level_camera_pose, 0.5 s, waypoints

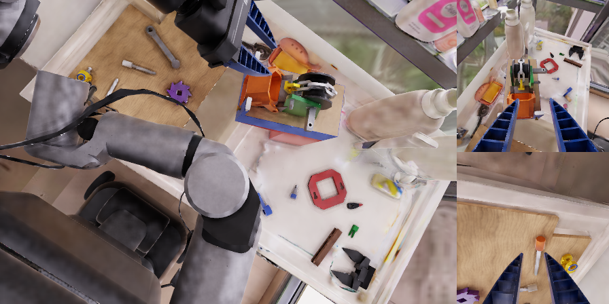R -221 679 156, -11 97 24, -92 -19 34, 31. L 111 357 173, 77 59 -25, -23 -11 -97, 43. Camera 743, 15 98 8, 99 -15 0
R445670289489597524408481534031 L528589293577559475477489403043

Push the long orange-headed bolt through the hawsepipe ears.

R442670291490597523409482537030 L528589293577559475477489403042
